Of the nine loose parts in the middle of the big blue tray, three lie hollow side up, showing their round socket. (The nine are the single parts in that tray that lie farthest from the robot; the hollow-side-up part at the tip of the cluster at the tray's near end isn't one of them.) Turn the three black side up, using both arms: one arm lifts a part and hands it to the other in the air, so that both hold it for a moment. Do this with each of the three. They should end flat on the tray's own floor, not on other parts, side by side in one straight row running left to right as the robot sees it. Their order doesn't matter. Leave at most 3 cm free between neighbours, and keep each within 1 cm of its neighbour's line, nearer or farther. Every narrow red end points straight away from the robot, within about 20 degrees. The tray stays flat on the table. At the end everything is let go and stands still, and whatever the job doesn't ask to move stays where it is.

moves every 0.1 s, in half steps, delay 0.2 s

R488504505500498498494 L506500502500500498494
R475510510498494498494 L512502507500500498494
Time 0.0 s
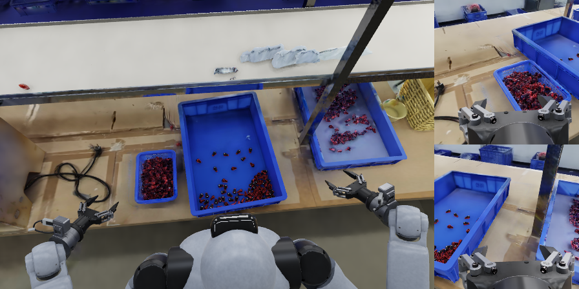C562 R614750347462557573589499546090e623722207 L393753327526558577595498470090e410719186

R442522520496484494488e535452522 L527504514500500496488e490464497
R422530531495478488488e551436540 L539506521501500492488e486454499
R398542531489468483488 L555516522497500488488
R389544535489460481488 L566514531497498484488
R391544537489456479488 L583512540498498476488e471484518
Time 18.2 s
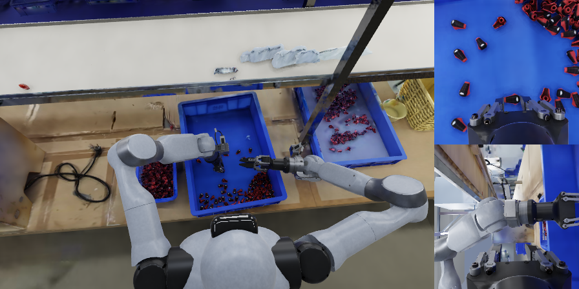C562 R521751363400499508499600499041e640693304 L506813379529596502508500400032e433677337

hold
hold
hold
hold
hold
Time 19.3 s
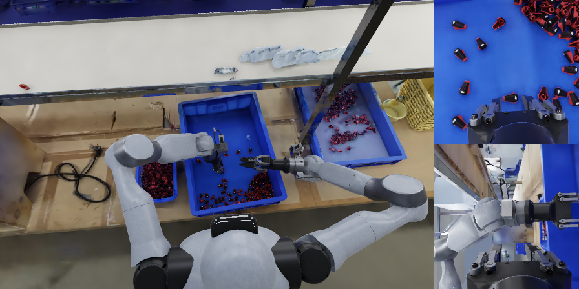C562 R522751363400499508499600499041e639693305 L506811379529596501508499400038e432676337

L446464528506538534500e548464497
L446474528506542536500e548478501
L452478529504540534500
L448482529504542534500
L444486532506542536500e536498504
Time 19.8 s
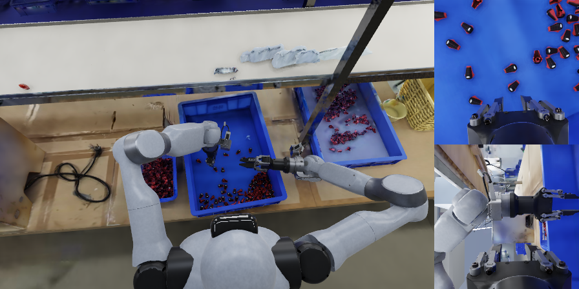C562 R522751363400499508499600499041e639693305 L493802382503600498478499403032e442666336

L444490528504534530500e512512507
L461496519500526522500
L469498516501518514500
L477498512501510508500e480518505
L485496507502504504500e472518504
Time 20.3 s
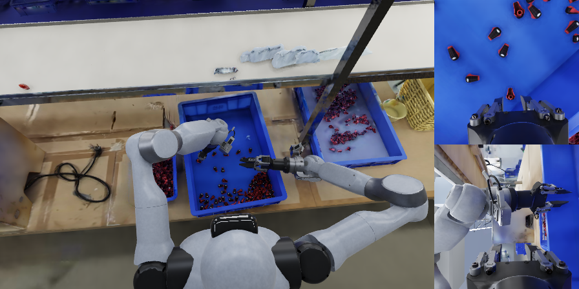C562 R522751363400499508499600499041e639693305 L479799389475597505447490415032e451665337

L504502496
L506500496
hold
hold
hold
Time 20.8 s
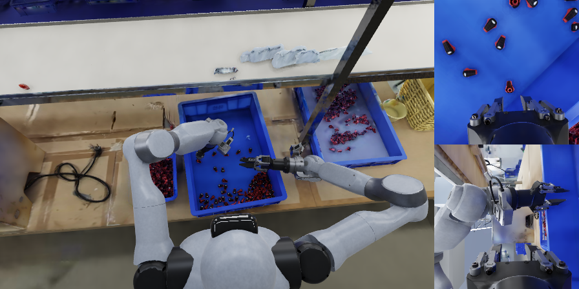C562 R522751363400499508499600499041e639693305 L476799391471596507444489418032e448668337

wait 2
L496524504500498500500
L490548505
L486556503498496502500e475562518
L486550503500494502500e467566516
L496542502500494496500
L496530500
L494518504
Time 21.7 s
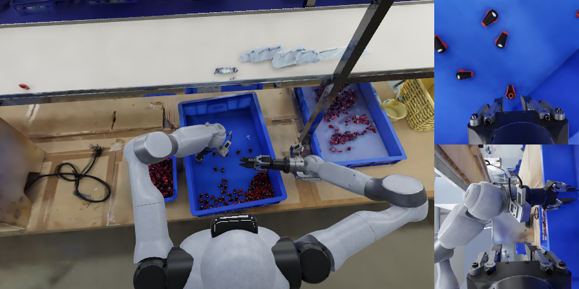C562 R522751363400499508499600499041e639693305 L473809392470595506446489416032e444678340

L496512502e478530502
L496506502500500500494e474530502
L504506498498498498494
L504502498498500500488
L500502500500500500488
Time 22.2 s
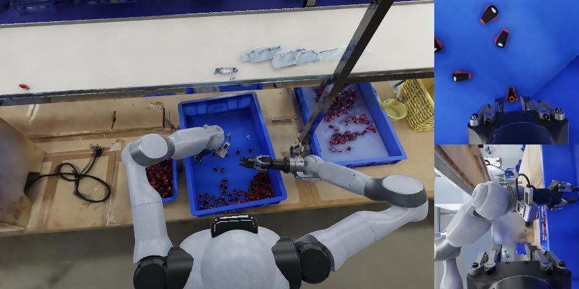C562 R522751363400499508499600499041e639693305 L472813392471595506447489416030e441683341

L500502500500500500488e486514499
L500500500500500500490e486514499
L502502496498500498491
L500500500500500500494
L498500500500500500494
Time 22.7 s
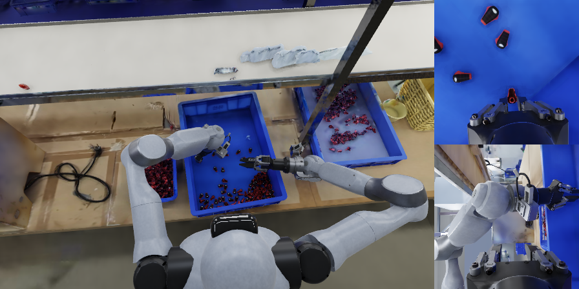C562 R522751363400499508499600499041e639693305 L473813392471596506447489416016e439685341

L498500500500500500504
L502486498
L504472498
L516440499508508499500
Re491486513 L522416496514518497500e463448479
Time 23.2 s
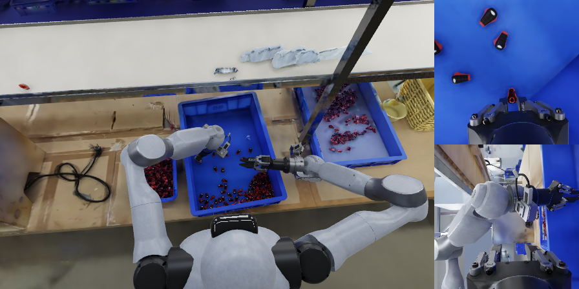C562 R522751363400499508499600499041e639693305 L473812391471596505447488416016e438684340

Re489482515 L531412488526534496500e446440468
L533422482534544494500
L534432470534550496500
L530438472534550496500
Re489480517 L528446472534550496500
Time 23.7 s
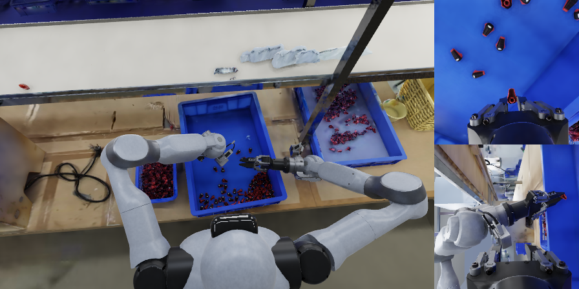C562 R521751363400499508499600499041e638691306 L479793391479592533427507433017e429671334

Re487476519 L526450472534550496500
L526456470534550496500
L524458470536548496500e450490465
L524460468536548496500e448500466
Re485480519 L526464468532548496500
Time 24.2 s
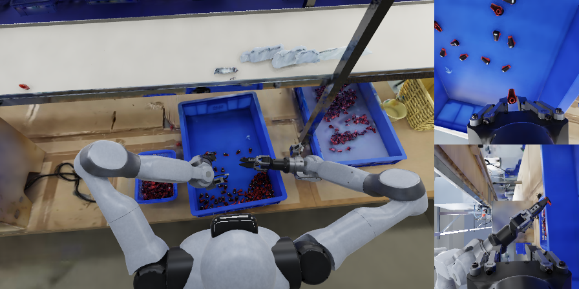C562 R521751363400499508499600499041e637689308 L488778387506574567406527479017e418661324

Re483476521 L524464470534546496500
L522462473536546496500e446520468
L522468469534546496500e436532466
L524470472532544494500
Re485480519 L528468472534544496500
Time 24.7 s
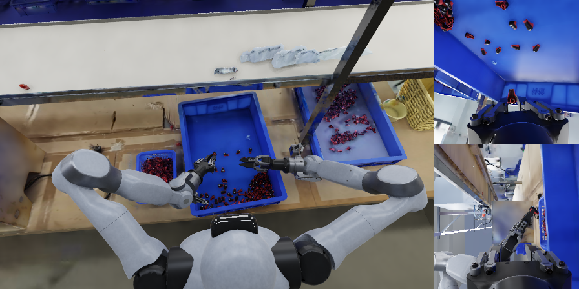C562 R521751363400499508499600499041e636686310 L497767381540550577409528529017e407661317

Re481476521 L526466478536544496500e440548464
L530466474534544494500e442554464
L534462474536544494500
L538464475532538496500
Re485482517 L538468475528532496500e475546488
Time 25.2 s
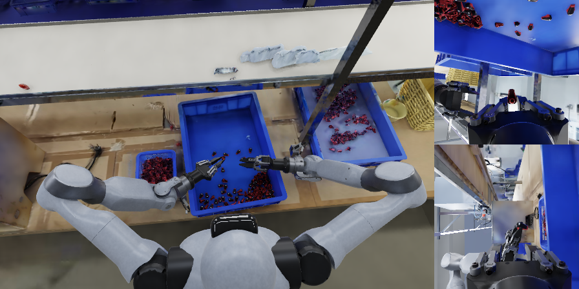C562 R521751363400499508499600499041e634684312 L507757371574524563433515573016e394671309

Re483480519 L531480480520522495500e475548488
L519494493512512497500
L510496497506506498500
L502496500e492510493
Le491508491
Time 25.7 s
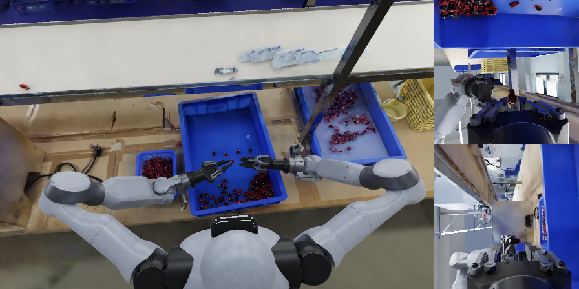C562 R521751363400499508499600499041e632682314 L516752364589509544456499590016e389681307

hold
L502496502
hold
hold
hold
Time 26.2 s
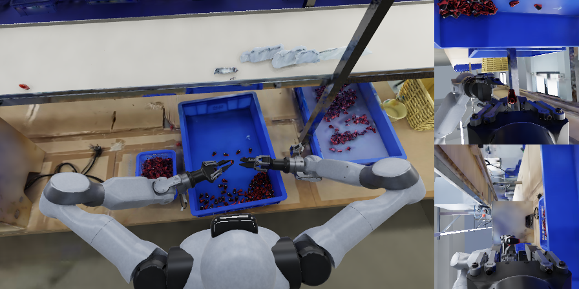C562 R522751363400499508499600499041e632681314 L517751364589509544456499590016e388682307

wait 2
R484500501
R470500500
R462502495
R464502498
R472502498
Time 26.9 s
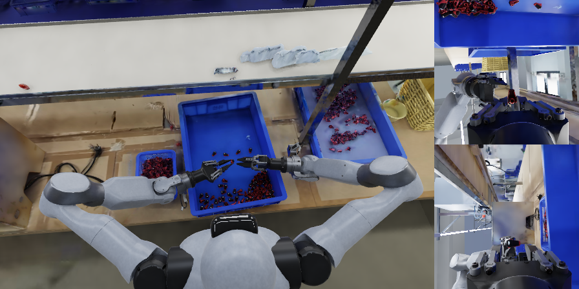C562 R519751363400499509499600499041e630681316 L517751364589509544456499590016e388682307

R478502499
R486502499
R492500497
R496502498500498500494
R498502498500498500494
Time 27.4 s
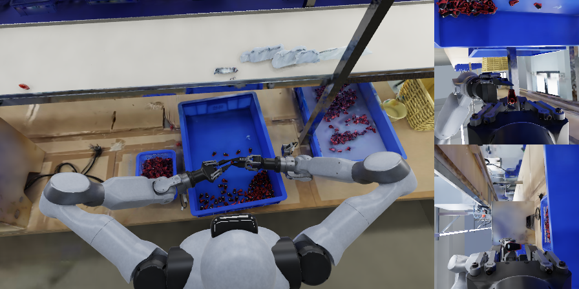C562 R513751363400499508499600499041e627681320 L517751364589509544456499590016e388682307

R498500500500500500488
R500500500500500500488
R500500498500500500488
R500500500500500500488
R500500500500500500488
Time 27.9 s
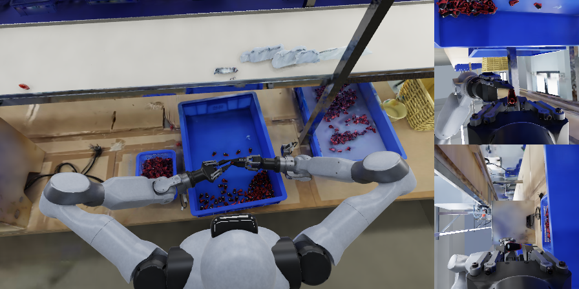C562 R512751363400499508499600499029e627681320 L517751364589509544456499590016e388682307

R500500500500500500488
R500500500500500500494
R500500500500500500494 L500502500498500502522
R500500500500500500494 L500502500498500500522
R514504501500500500504 L496496498500500500515e476528472
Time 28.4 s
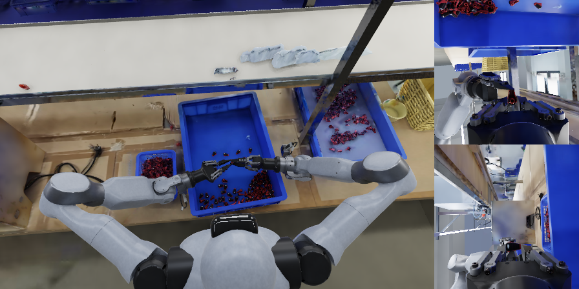C562 R512751363400499508499600499026e627681320 L517751364589509544456499590019e388682306

R528508500 L490498495e467536462
R541526509515490491500 L482494495498500502500
R547540515527480482500 L479496489495504508500
R538550529538476477500 L471496490495506512500e468502440
R526556530544472473500 L464498492493506516500e466506434
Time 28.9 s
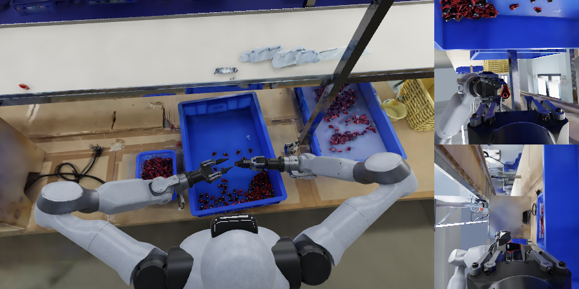C562 R518754363400503501503600506026e627681320 L514752363590512543457499590037e383686299

R516554529544470471500 L466496498495504512505
R510550529544470473500 L474492500497504508505
R506546526546468473500 L480500501496502506500
R502544526546468473500e470486522 L486500505
R500544526546470471500e473484516 L494500502
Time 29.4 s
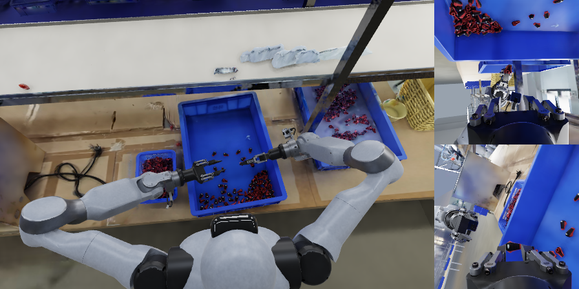C562 R523769368407531481519586547026e618679328 L507752360590524537462499593041e378685288

R498542524544470473500
R495542520544468473500
R495544522546468473500
R493544516544468473500
R493548514542468473500
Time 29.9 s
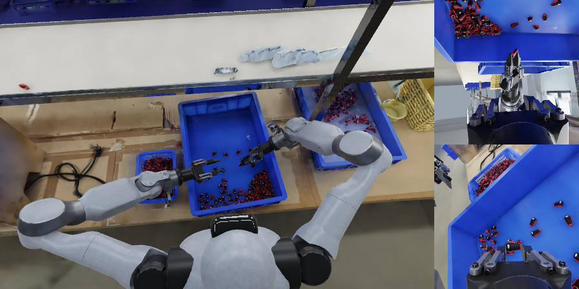C562 R524781373424561476520557580026e610674333 L506752361590524537462499593041e377685287

R491552511542466473500
R491558511542468471500
R489560507536472474500e461492515
R488560503529474480500e467506518
R488548499517486491500
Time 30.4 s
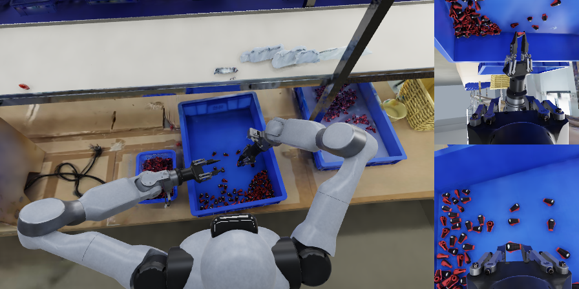C562 R523795379450586488502515599026e596665338 L505752361590524537462499592041e377685287

R488536493504494498500
R498532500
R500532502
R502528502
R502524500 Le496508496
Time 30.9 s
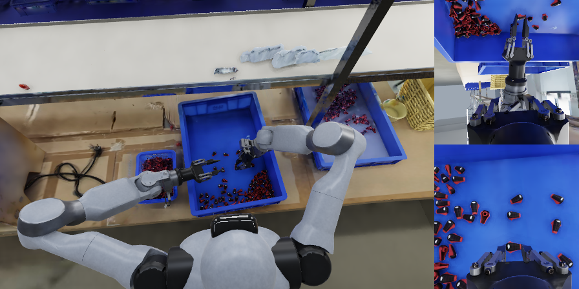C562 R521807379458591495491502600026e591669341 L505752361590524537462499592041e377685287

R502516500 Le496510494
R502510500
R500506502500500498514
R500502502500500498512
R500500502500500500509
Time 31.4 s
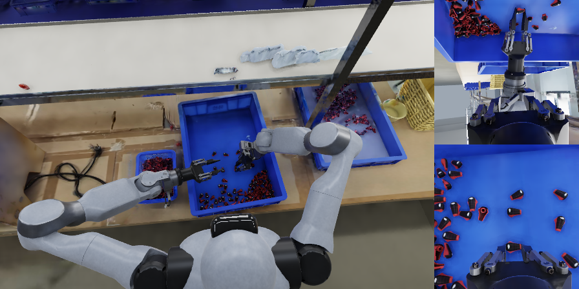C562 R521812379458591495491501600027e590672343 L505752361590524537462500592041e377686286

hold
hold
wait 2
R506488500500502500500
R510476501500504498500
R520468501500522494500
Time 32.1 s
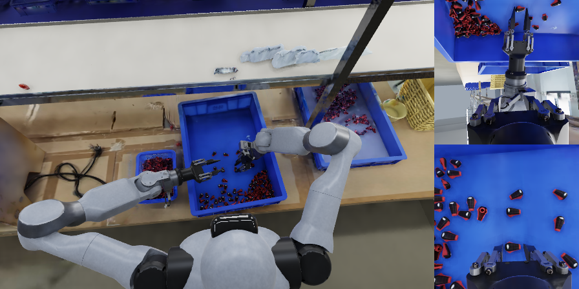C562 R521811379459591495491501600036e590672343 L505752361590524537462500592041e377686286

R526466500499538490500
R530468498499546486500
R530470500499552484500
R530474496497554484500e517478479
R530478496499554484500
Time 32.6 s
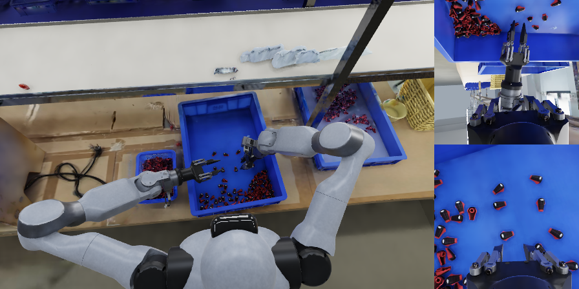C562 R528804381468594506523501597036e594664338 L505752361590524537462500592041e377686286

R530480498499552484500
R532482498499552482500e464464496
R534484502499548484500e448456496
R538486503499540486500
R534492504501528490500
